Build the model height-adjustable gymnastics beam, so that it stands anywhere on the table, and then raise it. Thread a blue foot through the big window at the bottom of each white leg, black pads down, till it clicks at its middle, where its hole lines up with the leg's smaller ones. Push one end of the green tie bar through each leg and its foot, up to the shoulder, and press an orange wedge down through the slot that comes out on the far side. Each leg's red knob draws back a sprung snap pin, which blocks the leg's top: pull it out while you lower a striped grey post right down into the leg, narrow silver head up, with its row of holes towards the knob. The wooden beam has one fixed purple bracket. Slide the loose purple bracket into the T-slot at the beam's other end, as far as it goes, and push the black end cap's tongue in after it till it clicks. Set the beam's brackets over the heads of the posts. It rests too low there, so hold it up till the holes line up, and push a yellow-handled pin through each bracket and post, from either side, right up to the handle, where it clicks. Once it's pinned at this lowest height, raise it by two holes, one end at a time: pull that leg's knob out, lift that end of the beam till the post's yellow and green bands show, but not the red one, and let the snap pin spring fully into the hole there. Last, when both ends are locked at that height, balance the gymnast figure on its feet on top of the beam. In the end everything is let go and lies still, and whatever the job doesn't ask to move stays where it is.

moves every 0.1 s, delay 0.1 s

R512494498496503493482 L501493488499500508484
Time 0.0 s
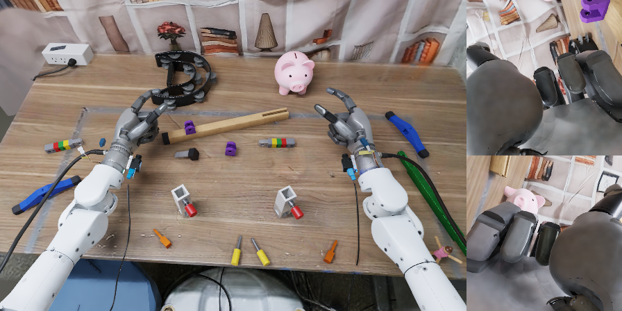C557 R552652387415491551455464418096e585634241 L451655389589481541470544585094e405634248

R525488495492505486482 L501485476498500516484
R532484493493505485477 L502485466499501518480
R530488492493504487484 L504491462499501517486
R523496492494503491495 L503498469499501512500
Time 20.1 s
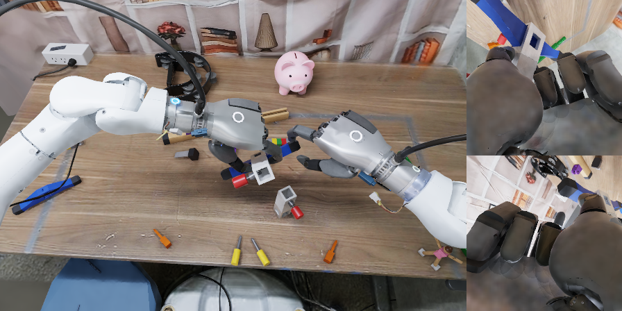C557 R528630338455576548540565435031e612610218 L509635332532594505591468526031e396604280

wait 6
R511498497497508500500
R523497494493515501500
R529497492492518502500
R532499494493518501500
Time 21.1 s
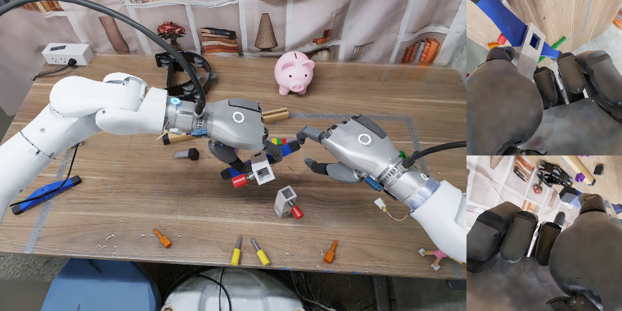C557 R534630336461578548530560426031e611610210 L509635332532594505591468526031e396604280

R534501495493518501500
R535503496493518502500
R521502497496511501500
R521504498496510501500
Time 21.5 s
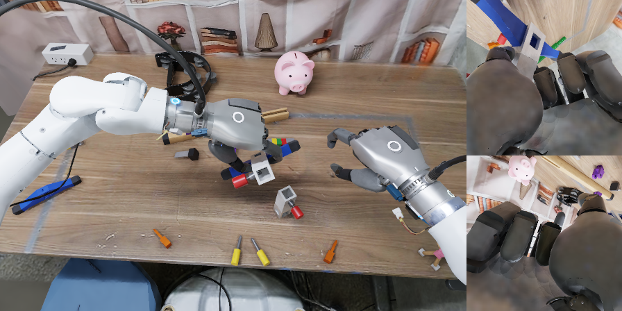C557 R547631334471583548509553416031e607612197 L509635332532594505591468526031e396604280

R529507499494513501500
R525506499495511501500
R524506499495511501500
R530509500494513501500
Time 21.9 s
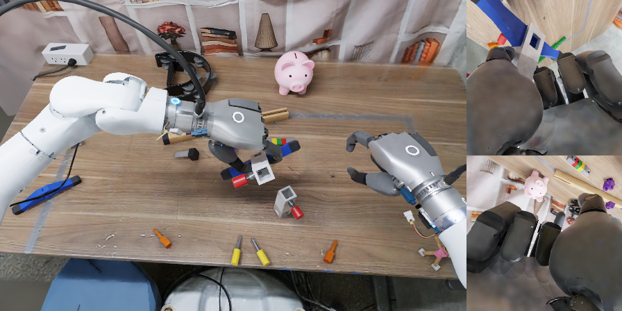C557 R556634333478586546495547412031e604613192 L509635332532594505591468526031e396604280

R527509500495511501500
R526509500495511501500
R530512501494513501500
R527511501495512501500
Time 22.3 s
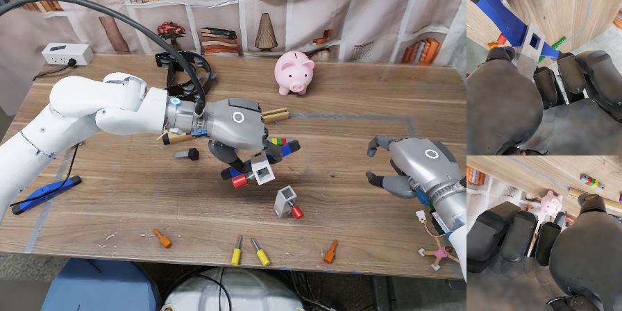C557 R568638333484589542479539410031e603614190 L509635332532594505591468526031e396604280

R526512501495512502500
R529513502495513502500
R527512503495511501500
R527514503495511501500
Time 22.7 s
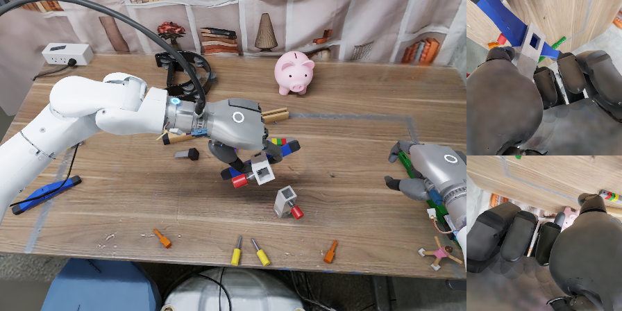C557 R580643333490592538463532413031e601615190 L509635332532594505591468526031e396604280

R530517503495513501500
R527516502495512502500
R526517503494512502500
R529518504494513501500
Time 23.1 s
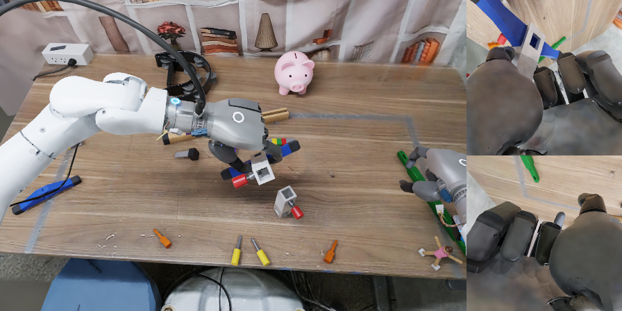C557 R592649333494594532448525418031e601617193 L509635332532594505591468526031e396604280

R525517504495511501500
R524518503495512501500
R528520503494514501500
R522518503495511502500
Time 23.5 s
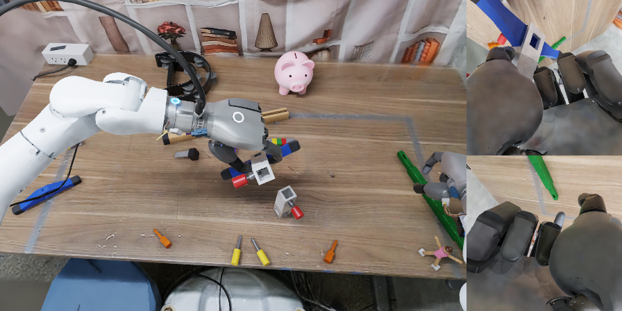C557 R603656334499597526434518427031e602619200 L509635332532594505591468526031e396604280

R522519504495511502500
R526522504493514501500
R521519504494512501500
R519520504495512501500
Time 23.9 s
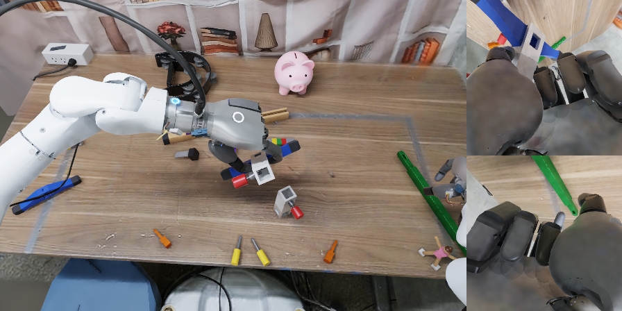C557 R613664334500598518421511439031e603621209 L509635332532594505591468526031e396604280

R522523503494513501500
R516519503495510501500
R513516502495509501500
R512515502495510501500
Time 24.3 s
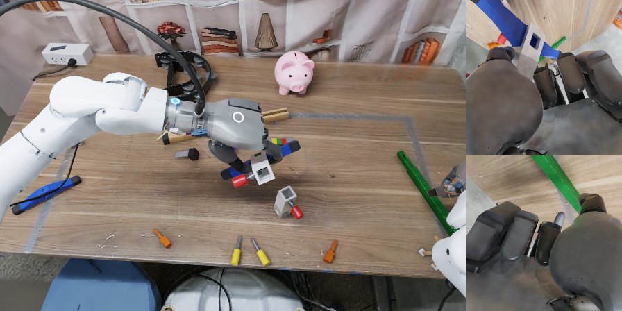C557 R621671335501599511413506452031e603623218 L509635332532594505591468526031e396604280

R512514502496509501500e489511520
R508512502497507500500e486513514
R505511501497505501500
R505507502498504501500
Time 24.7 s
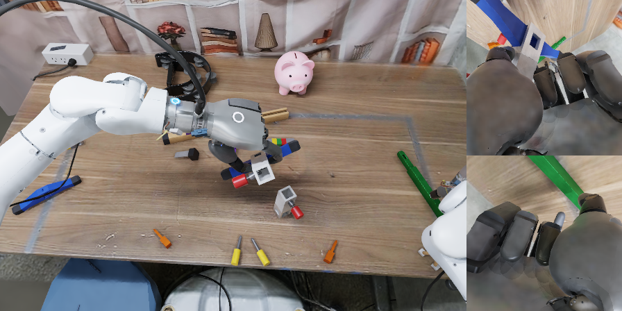C557 R625676335501600505408503462031e600626225 L509635332532594505591468526031e396604280

R504507501498504501500e490508508
R504507500498505501500e487511508
R503508500498505501500
R505506502499505500500
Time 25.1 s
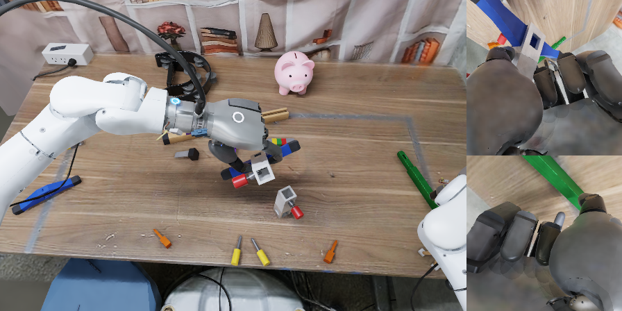C557 R627678335501600502406502467031e597628228 L509635332532594505591468526031e396604280

R502506502499503501500
R500504501
Re494505501
Re494505501
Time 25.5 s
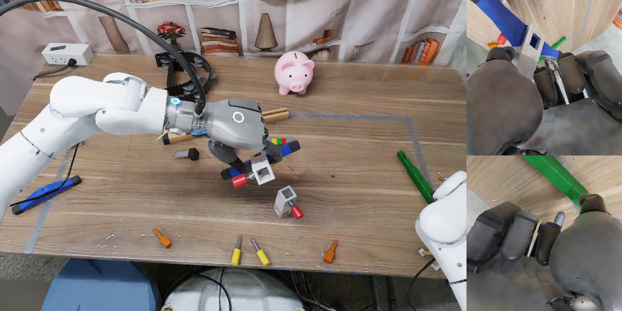C557 R628680335501600501405501470031e596628231 L509635332532594505591468526031e396604280

hold
hold
hold
hold
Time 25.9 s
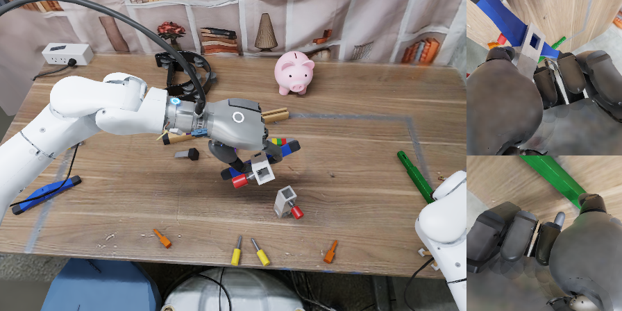C557 R628680335500600501404501471031e595629231 L509635332532594505591468526031e396604280

hold
hold
hold
hold
